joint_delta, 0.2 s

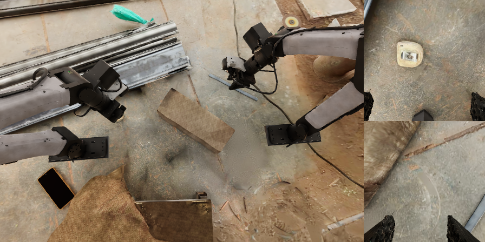R joints 29 101 54 -37 -30 -51, 224 -190 151, -16 47 -87, 97 -9 -23, 49. L joints -42 72 35 -48 -1 -2, 142 287 163, 7 -4 -100, -66 -75 -1, 88. Camera -88 65 828, 24 -6 -97, -8 -100 4

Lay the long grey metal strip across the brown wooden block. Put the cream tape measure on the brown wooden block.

R500482535449623606501 L590556508506511629501
